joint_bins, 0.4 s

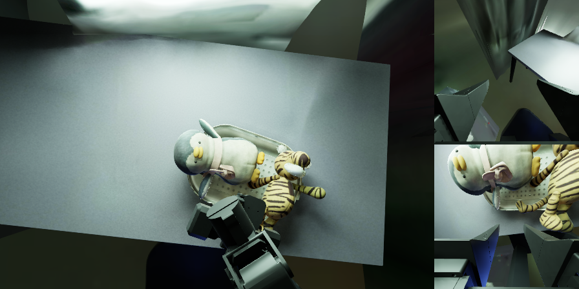R joints -13 76 72 -70 -3 53, 268 -304 175, 28 -2 -96, -88 -41 -25, 43. L joints 0 70 74 -44 1 1, 356 246 280, 77 -2 -64, -3 -100 0, 86. Camera 360 -332 852, 7 -11 -99, -69 -72 4

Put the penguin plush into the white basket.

done
